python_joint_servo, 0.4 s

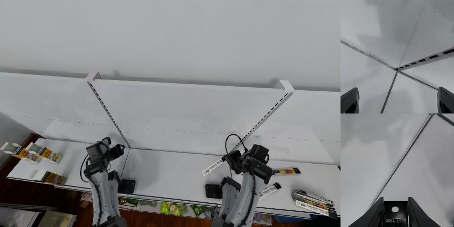R joints -33 36 44 -76 -26 32, 145 -314 169, 53 18 -83, -70 -45 -55, 24. L joints 31 26 22 -47 25 -7, 187 338 110, 72 -6 -69, 31 -86 40, 77. Camera -121 -12 882, 62 3 -78, 5 -100 0
right.servo_j([-0.570, 0.622, 0.776, -1.330, -0.459, 0.566])
right.gripper.move(0.024)
left.servo_j([0.545, 0.449, 0.389, -0.816, 0.440, -0.116])
left.gripper.move(0.077)

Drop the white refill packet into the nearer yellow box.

right.servo_j([-0.251, 0.510, 0.776, -1.290, -0.562, 0.783])
right.gripper.move(0.020)
left.servo_j([0.319, 0.382, 0.412, -0.863, 0.562, -0.273])
left.gripper.move(0.078)
